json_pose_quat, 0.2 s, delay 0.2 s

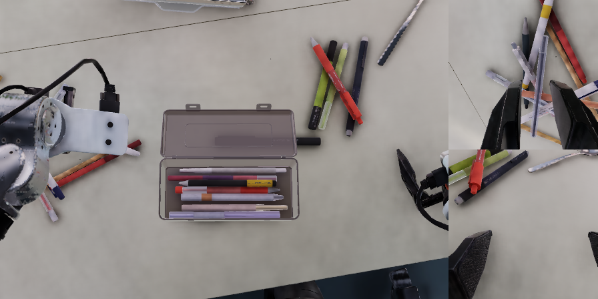R 275 -320 35, 89 13 -44, 22 -97 15, 82. L 348 151 90, 17 -6 -98, -96 23 -18, 24. Camera 142 -15 844, 20 -3 -98, -15 -99 0
{"right": {"position": [0.275, -0.320, 0.035], "rotation": [0.004, 0.839, 0.132, 0.528], "gripper": 0.082}, "left": {"position": [0.348, 0.151, 0.090], "rotation": [0.047, -0.616, 0.783, -0.077], "gripper": 0.024}}

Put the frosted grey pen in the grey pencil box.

{"left": {"position": [0.363, 0.187, 0.091], "rotation": [0.050, -0.614, 0.785, -0.068]}}
